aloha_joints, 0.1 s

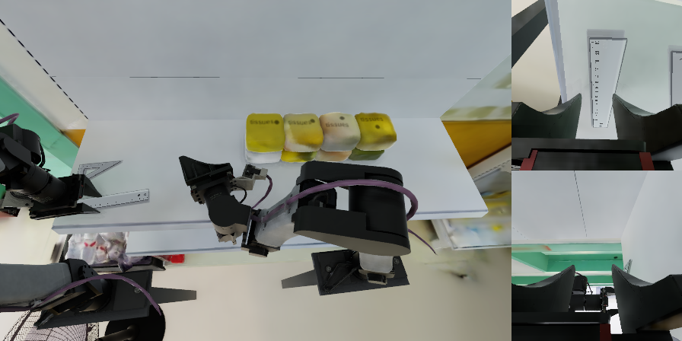R joints 73 117 42 74 55 90, 248 95 128, 95 31 -1, 0 -1 -100, 51. L joints 21 85 46 -51 0 -75, 211 355 25, -1 0 -100, 99 10 -1, 43. Camera -32 -10 618, 46 -9 -88, -10 -99 5
[0.362, 1.481, 0.797, -0.895, -0.003, -1.306, 0.49, 1.272, 2.036, 0.728, 1.296, 0.962, 1.575, 0.59]

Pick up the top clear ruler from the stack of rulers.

[0.362, 1.483, 0.814, -0.889, 0.005, -1.305, 0.50, 1.272, 2.036, 0.728, 1.296, 0.962, 1.575, 0.58]
